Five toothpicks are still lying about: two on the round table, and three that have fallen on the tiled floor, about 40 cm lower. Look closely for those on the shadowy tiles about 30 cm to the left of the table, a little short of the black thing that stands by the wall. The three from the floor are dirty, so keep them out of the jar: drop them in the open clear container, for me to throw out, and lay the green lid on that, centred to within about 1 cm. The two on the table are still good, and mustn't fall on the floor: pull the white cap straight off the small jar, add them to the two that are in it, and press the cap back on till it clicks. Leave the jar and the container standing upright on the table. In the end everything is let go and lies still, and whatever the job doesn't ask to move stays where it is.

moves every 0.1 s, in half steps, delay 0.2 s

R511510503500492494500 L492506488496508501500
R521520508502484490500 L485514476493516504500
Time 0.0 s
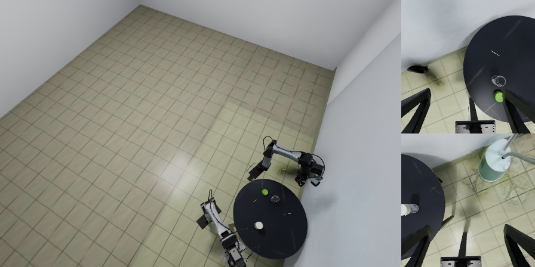C562 R551840213526587458420495440098 L688837327529588462421500439098

R538530516500470480500 L471522458487530504500
R549528525498462472500 L456524442481542507500
R553528535498456466495 L444524438477548508500
R554528540497454465495 L436520436473550506500
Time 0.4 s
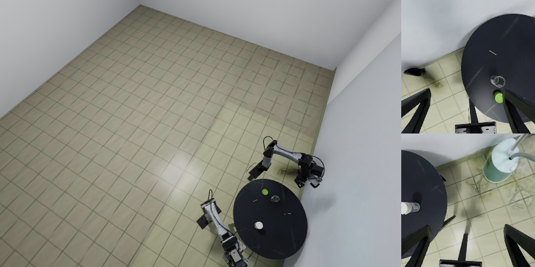C562 R556847213535586462427500432098 L686842322524588458416497446098

R556528541497452462500 L434518436470552506495
R556528544497452462500 L429518437470552506495
R554530545495452460500 L428520439472552508500
R553530547494452459500 L425520442470552509500
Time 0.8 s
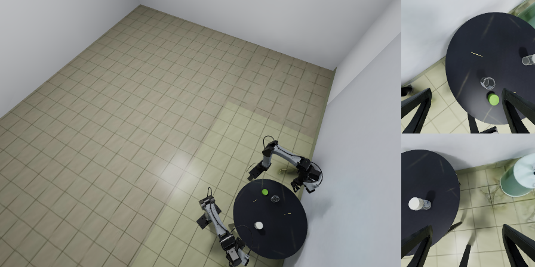C562 R564856217555578471444510418094 L679847313510583445406490467094

R553532549494452459500 L425520442469552508500
R551534551495452457500 L424522443467552509500
R552534552497454459500 L419522444467550509500
R552534555498452460500 L419524444469550511500
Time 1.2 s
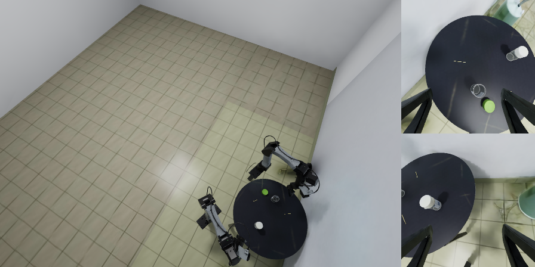C562 R572865222573566483465515408094 L671854304493575435402484492094

R536516543499464470500 L437512463477538508500
R537520545501464472500 L439516462479538509500
R543524542498460469500 L439524453476540509500
R534522539502466476500 L446526463483534511500
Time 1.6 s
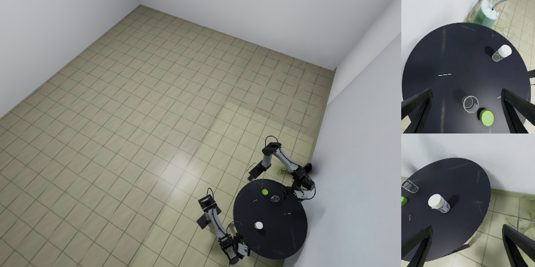C562 R580872227585552497487516402094 L661859295477566428403483516094

R532526542503464475500 L441528465483536511500
R537522542498460469500 L439524456477540508500
R529516539501468475500 L446520466481534509500
R527518543502466473500 L443524469483536511500
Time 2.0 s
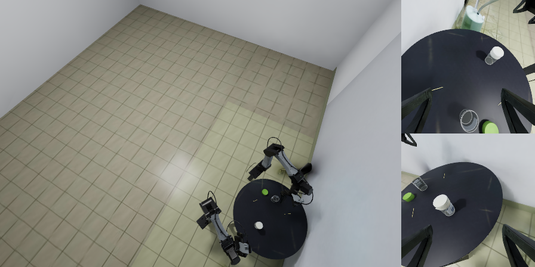C562 R585877230590543509502515401094 L656863289466559427406484531094

R530518543497462467500 L440520460479540509500
R533532552499456465500 L429528454474546511500
R530536557500454462500 L426534457474548511500
R527532560498456460500 L425530461473548512500
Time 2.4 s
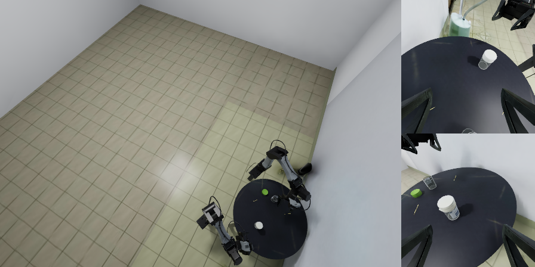C562 R590884235592532523521512403094 L649869282452552429413486548094

R523530561500458462500 L426528463471550511500
R517522558504466469500 L424530467470548512500
R513516551506474478500 L424528467466548510500
R516514546510482488500 L427522473469542511500
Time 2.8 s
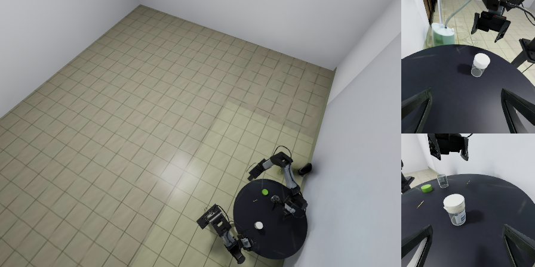C562 R596891243590516541542498409094 L638878273434541437429493570094

R517518539514488498500 L433520481476536512500
R518520533520494506500 L444514487480530511500
R514520526520496509500 L454510492486524511500
R508514517518498510500 L462506495491518508500
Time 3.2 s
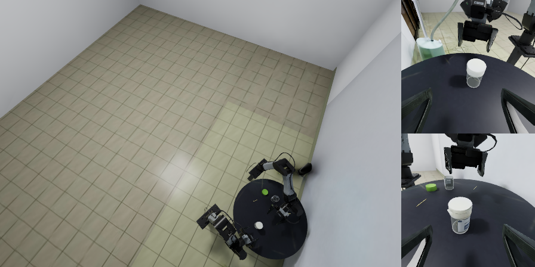C562 R599893247588510546547492412094 L630882269425533443439500579094

R503510509515500510500 L468504495493514507500
R500504506508500506500 L472500494494510506500
R501504504506500503500 L473502495497508506500
R501504504 L475504497501506507500
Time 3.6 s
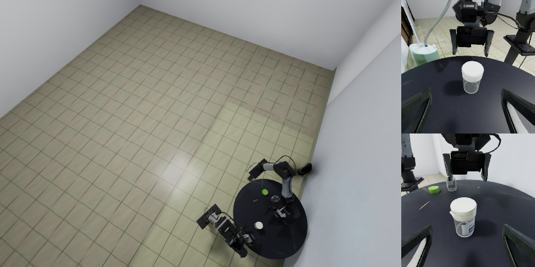C562 R600894249588510547547499412094 L626885267422531445444504583094

R500504506506500503500 L476508498503504509500
R500506506506500503500 L479512498505504509500
R500504506 L482514504508504509500
R500506506504498504500 L486512505507504507500
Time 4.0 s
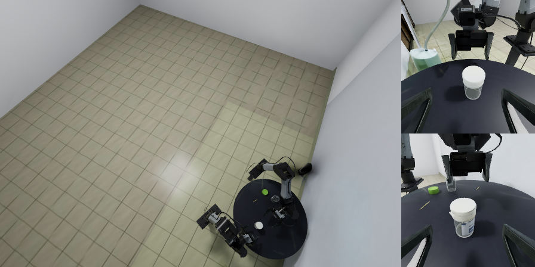C562 R600894249588510546547499412094 L624885266421529446445505583094

R500504506 L490506504504502504500
L491506505504502504500
R503496500 L491506505504502504500
R503496500 L490506507504504504500
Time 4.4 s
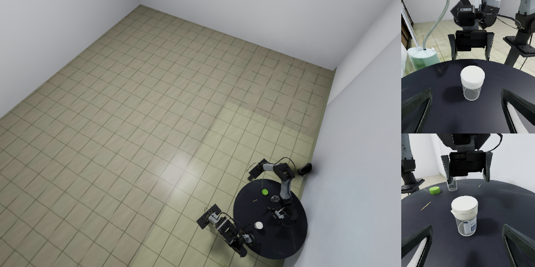C562 R600895249588511547547503412094 L623885265421529446445504583094

R504496499 L490506507504504504500
R504494499 L491504505504504504500
R504494499 L491504505504504504500
R504494499 L490504504
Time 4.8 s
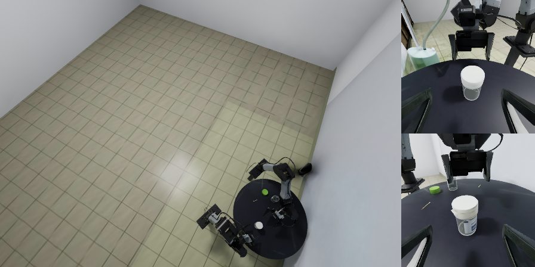C562 R600895250588511547547503412094 L623885266421529446445504583094

R504494499 L490504504
R504494499 L490504504
R504494499 L490502504
R504494499 L491504503
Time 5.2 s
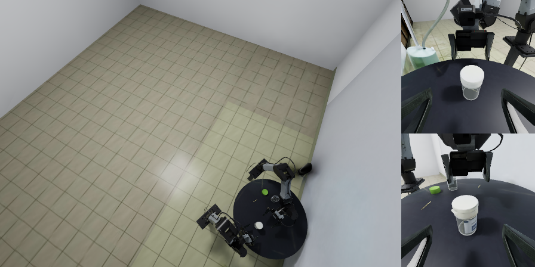C562 R600896250588511547547503412094 L623886266421529446445503583094

R504494499 L491504503
R504494499 L491502503
R503496500 L491502503
R503496500 L491502503
R503496497 L491502503
R503496497 L491502503
R503494497 L491502503
R501496499 L493500504
R501496499 L494498503
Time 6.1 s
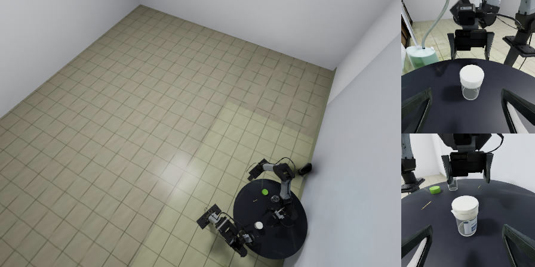C562 R600895250587511547547502412094 L623886266421529447445502583094

R501496499 L494496503
R501496499 L496496504
R501496499 L497496503
R515508510 L479506495
R528520523 L461514485
R535538533508502506500 L450526482
R529550530517506515500 L454534483508498503500
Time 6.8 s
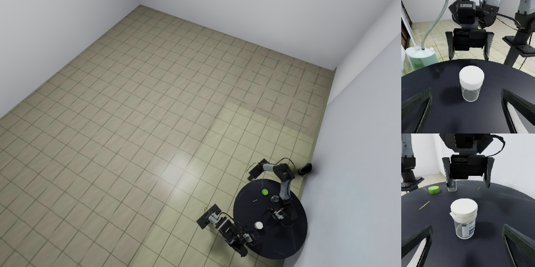C562 R603894251587508548549492413094 L620886264419527447447506584094

R522548523518508519500 L466534485511494503500
R517540517515508516500 L476528487510494502500
R514532512511506512500 L483524488510494502500
R514528509510506510500 L488520490507494502500
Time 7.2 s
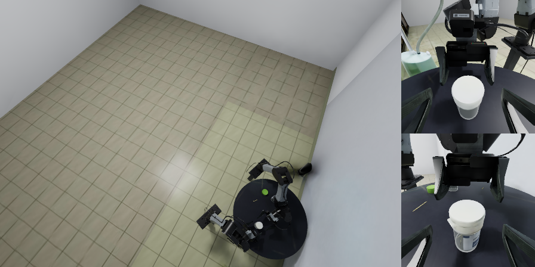C562 R608900256587509549550496413094 L612890261418527449448504585094

R513524505507506507500 L489514488504494502500
R514518503506506506500 L489512488
R516518502506506506500 L490514490
R516518502504504504500 L490514490
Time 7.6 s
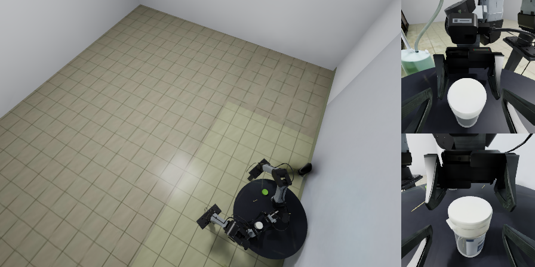C562 R610902258587510549549499413094 L610892260419527448447503585094

R514518500504504504500 L492510488
R510514499504504504500 L496504490
R506510497503504503500 L500500492
R503506497 L503498492
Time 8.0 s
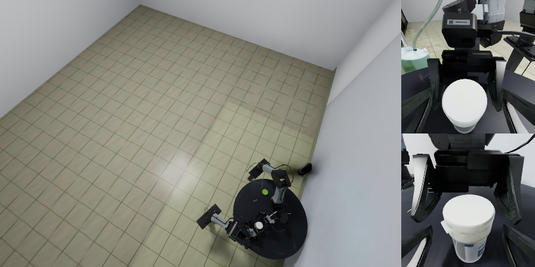C562 R612904259587510549549500413094 L608894259419528449447501585094

R502506496 L503498492
R502508496503504503500 L503498492
R501506499 L503498492
R501508499503504503500 L503498492
R501508499504504504500 L503496494
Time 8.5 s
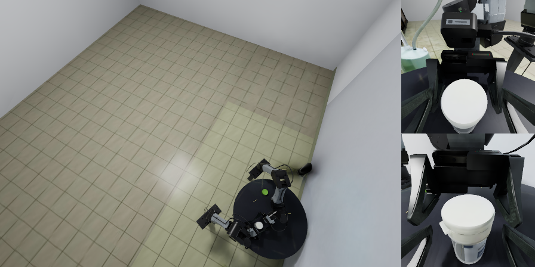C562 R612904259587510548549499413094 L608894259419528448446501584094

R500508497504504504500 L503496494
R500508497504502504500 L502496496
R500508497 L502496496
R500508497 L502496496
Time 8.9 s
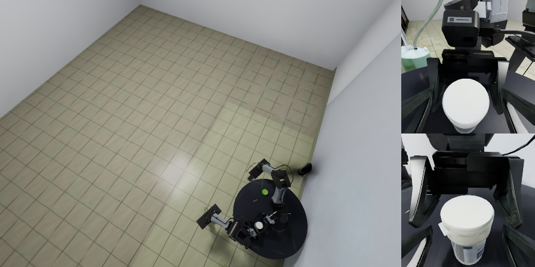C562 R612904259587510548548499412094 L608894258420528447446501584094

R500508497 L502496496
R499508499 L502496496
R500508497 L502496496
R499508499 L502496496
R499508499 L502496496
R499508499 L500496497
R499508499
R499508499
R500504497
hold
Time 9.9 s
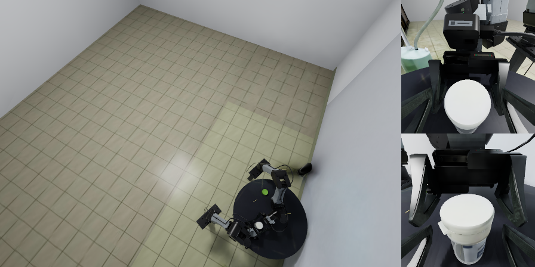C562 R612905259587510548548501412094 L608894258420528447445501584094

hold
hold
R501500499500502500491 L500498500499500499491
R501500499500502500491 L500498500499500499491
R501500499499502501482 L500498500499502499482
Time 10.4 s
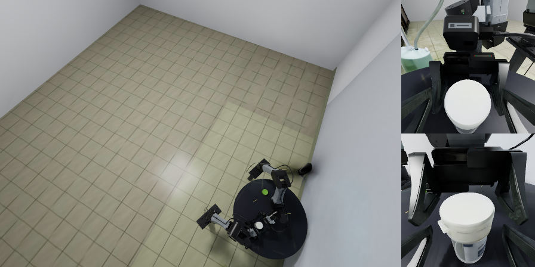C562 R612905259587510548548502412089 L608894258420528447445501584089

R500500500499502501482 L500498500499502499482
R500500500499500499482 L500498500500502500482
R500496500497500497482 L500500503500502500482
R500496500497500497482 L500500503500502500482
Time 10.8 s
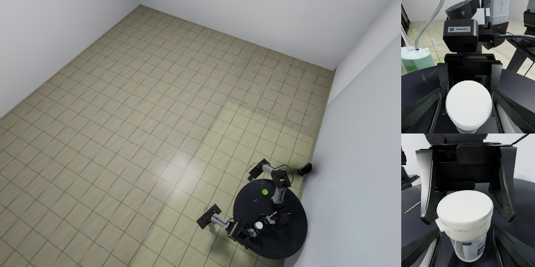C562 R612905259587511547547503412064 L608894258420528447445502584064

R500496500497500497482 L500500503500502500482
R499496501497498497482 L500502503501500499482
R496496504499498499482 L500502503501500499482
R497496506499498499491 L501502501501500499491
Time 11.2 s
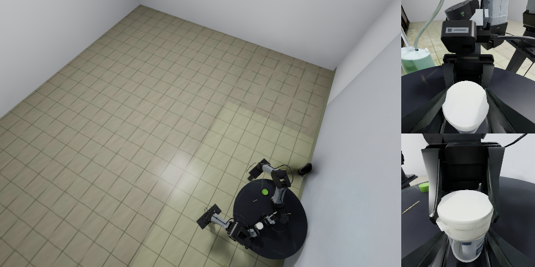C562 R612905258588511546546503411046 L608894258420527447446502584049

R497496506497496497491 L500502503501500499491
R496506504501500501491 L500486503494502500491
R494518506503502506490 L500472503490506501490
R491526505504504510490 L501452504486508502490
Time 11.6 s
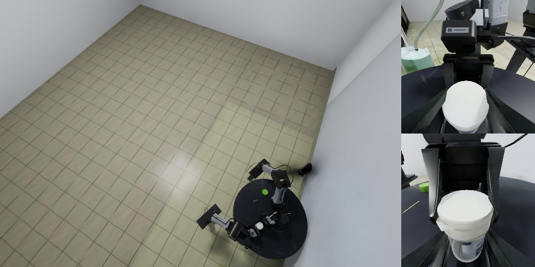C562 R612905258588511546546502411046 L608894258420528447446501584049

R490534507507504513490 L501436504480512502490
R490536507505504514490 L498426504479514504490
R488546508509506519490 L497416503473514504490
R486554508509508521490 L499406501470516504490
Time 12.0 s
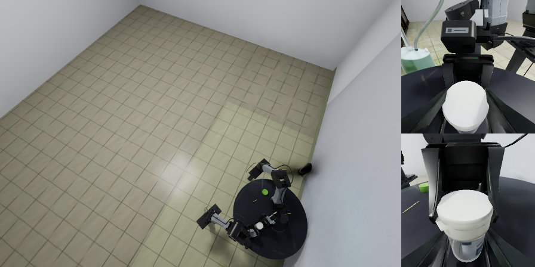C562 R612905258588511546546502411046 L608894258419528448446501584049

R486556508509510521490 L499404501470516504490
R486554508509508521490 L497398503467516503490
R486554508511510523490 L497392503466516505490
R486554508511510523490 L497388503466518505490
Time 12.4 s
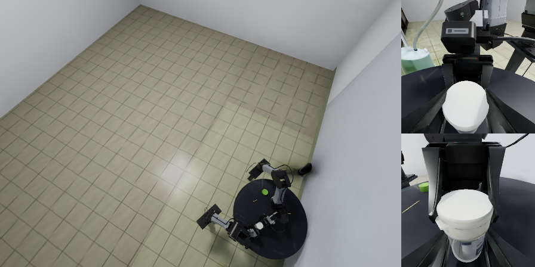C562 R612905258588511546546502411046 L608893258419527448447501584049

R486554508511510523490 L497384503463518505490
R486554508511510523490 L496378504462520506490
R486554508511510523490 L496374504460520505490
R484554507511510523490 L496374504460520505490
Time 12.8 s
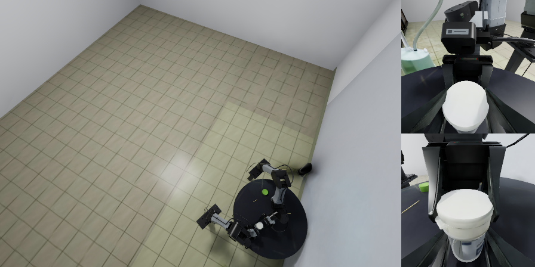C562 R612905258588511546546502411046 L608893258419527449447501585049

R484554507511510523490 L494374503460520505490
R484554507511510523490 L494374503460518505490
R484554507511510523490 L494380503462518503490
R484554507511510523490 L499420501475510499490
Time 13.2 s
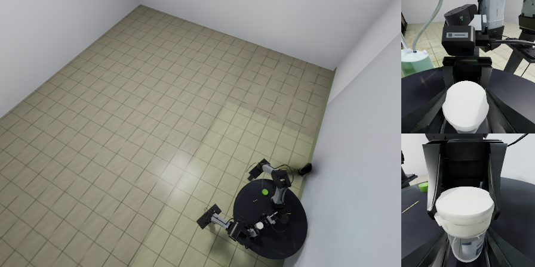C562 R613905258588511546546502411046 L608887258416522450450505586048

R484554507511508523490 L500458508486506500490
R484554507511510523490 L498470510492506500490
R484554507511510523490 L498472510492506500490
R484554507511510523490 L498470510492506500490
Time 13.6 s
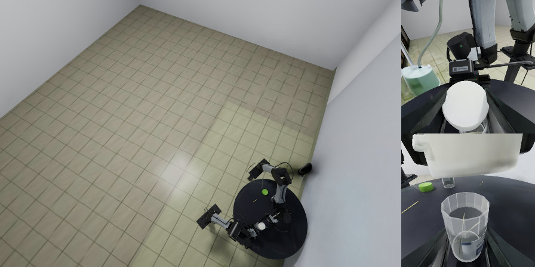C562 R613905258588511546546502411046 L608881257415518451452512587048

R484554507511508523490 L500470508492504500490
R484554507511508523490 L500470508490504498490
R484554507511510523490 L500470508490504498490
R484554507511510523490 L501470507490504498490
R484554507511510523490 L501470507492504500490
R484554507511510523490 L501470507492504500490
R484554507511510523490 L500470508492504500490
R484554507511510523490 L500470508492504500490
R484554507511510523490 L500470508492504500490
R484554507511510523490 L500470508492504500490
R484554507511510523490 L500470508492504500490
R484554507511510523490 L500472508492504500490
R484554507511510523490 L500480506493504498490
R484554507511510523490 L500494506
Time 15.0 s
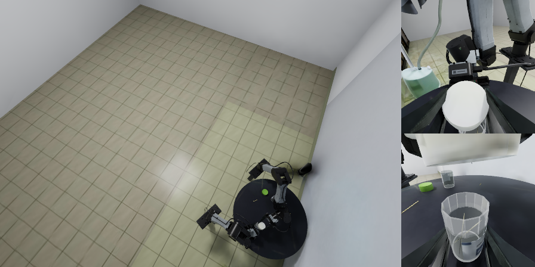C562 R613906258588511546546501411046 L608878258414517451453514587048

R484554507511510523490
R484554507511510523490
R484554507511510523490
R487538507508506517490 L524502513
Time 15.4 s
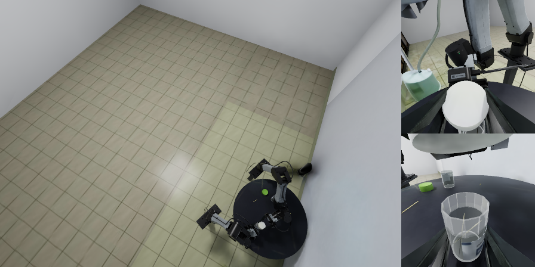C562 R613906258588511546546501411046 L608877259414516452454515588048

R490524504504502510490 L546506528
R493510504503500503490 L561496541500494500490
R494494503500496497490 L562490551500492500490
R494498503501496499540 L552482564504488499490
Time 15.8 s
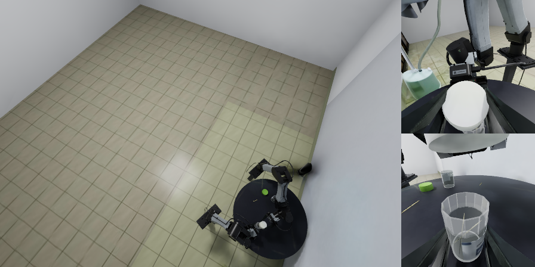C562 R613906258588511546546501411046 L613877261415517451453515587048

R496498504500498500540 L549478566506486497490
R496500507500496500529 L548478568506482497490
R483490497500496500508 L548484568506480497490
R468480486 L546496572511478497490
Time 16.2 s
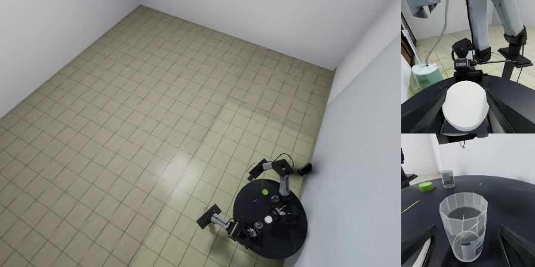C562 R612906258588511546546502411088 L622870270419518445446514583048

R459466481497496494500 L546502572513478499490
R451442478492496488500 L549508569511476497490
R445434480492494488500 L551516571510476496490
R445426480490492487500 L551524571511476497490
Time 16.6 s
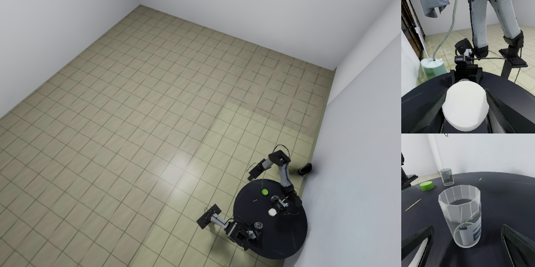C562 R608905255588514545545508411091 L629865282425521437437511577048

R455422488488492484500 L554526568509476497490
R465418495485490481500 L555528569507476499490
R472422499486490483500 L552528566506478500490
R483430500485492481500 L548522568504476502490
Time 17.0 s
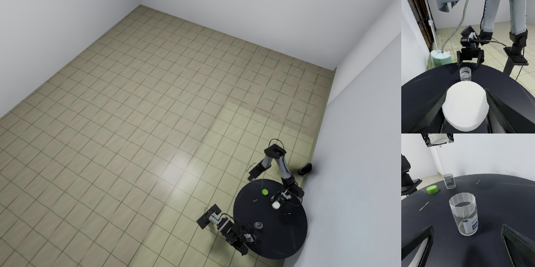C562 R601897251588515545544511411091 L639865294436525428427507568048

R494434497482494481500 L548518568503476503490
R496444498486496486500 L542516565503476503490
R504434513483500494500 L541514566501474501490
R512420527479504501500 L541514569501470501490
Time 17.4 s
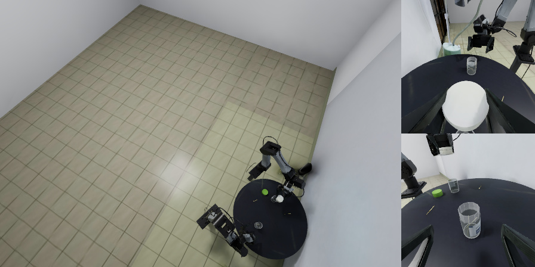C562 R599889251587515546546509411091 L649866306450527418415503553048

R516426523476506498500 L530514554500476500490
R523436533472508502500 L524514552499476501490
R523454547476512512500 L523516556501474504490
R522458543477512511500 L517516547501476504490
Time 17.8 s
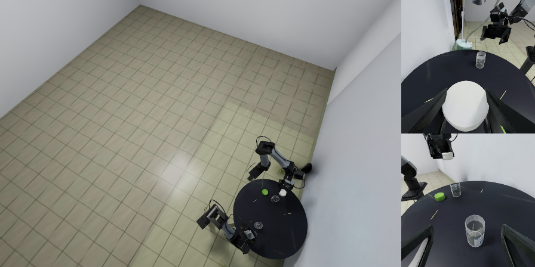C562 R601881258587523544545504411091 L655865316465528411407503538048

R523464542477516511491 L508514526499488501490
R523482550480518516491 L498516510
R517486541484516515482 L496520504501500510490
R519494537484518515482 L496520504501500510490
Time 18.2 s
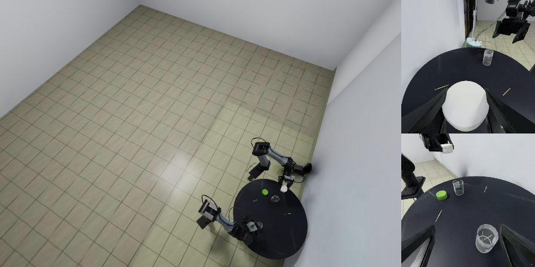C562 R603878269585534541543500410083 L657864320472528408405506530048

R522502543484516518482 L496520504501500510490
R520502544485514517482 L496520504503500511490
R522506543485516517482 L494520503503500511490
R523512544485518519482 L497518503503500511490
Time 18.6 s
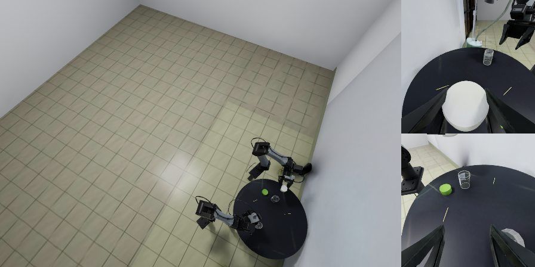C562 R605882279580549536541500409053 L657864320472528408405507531048

R523518547487516521486 L497520503503498511490
R526528544485518525494 L497518503503498511490
R527532546487520527500 L497518503503498511490
R527528543487520524500 L497518503503500511490
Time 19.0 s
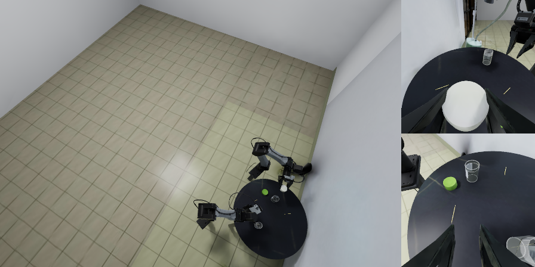C562 R607887290572562530539500408034 L657864320472529408405507531048

R523532536487520518500 L497520503503500511490
R520534530487520515500 L497518503503498511490
R516534526487518512500 L497518503503498511490
R515526522490516510500 L497518503503498511490
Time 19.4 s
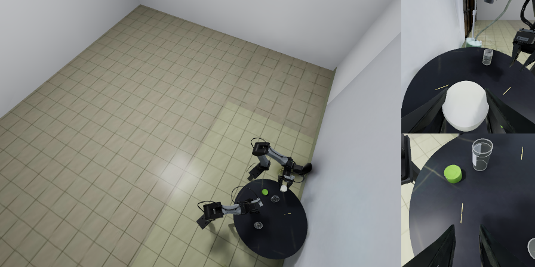C562 R609895299563574522534499406034 L657864320472529408405507531048

R514514514493512504500 L497518503503498511490
R514510506496510501500 L497518503503498511490
R511510500497506497500 L497520503503498511490
R511508500499504496500 L497520503503498511490
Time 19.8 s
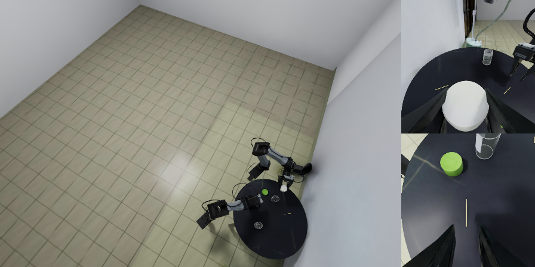C562 R609901302559580515529496404034 L657864320472529408405507531048

R508508500 L497520503503498511490
R501516501 L497518503503498511490
R497520500 L497518503502498514490
R493524498 L497520503502498514490
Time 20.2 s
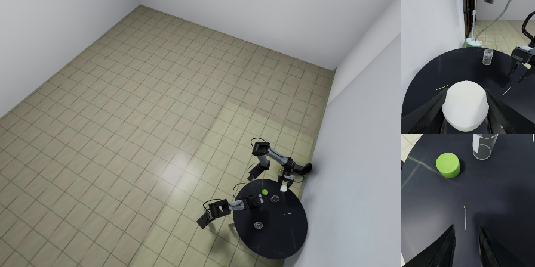C562 R612902303561578514528496404034 L657864320472528408405508531048

R490524498 L497520503502498514490
R490518498 L497518503502498514490
R490512498 L497518503504498513490
R490510498 L499518501504498513490
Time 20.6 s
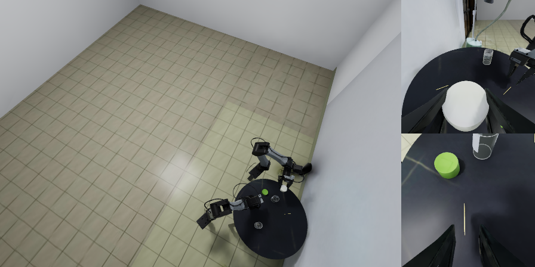C562 R612904303561578514528496404034 L657864320472528408405508531048

R490510498 L499518501503498511490
R490510498 L497518503502498514490
R490510498 L497518503502498514490
R490510498 L497520503502498514490
R493506498 L497520503502498514490
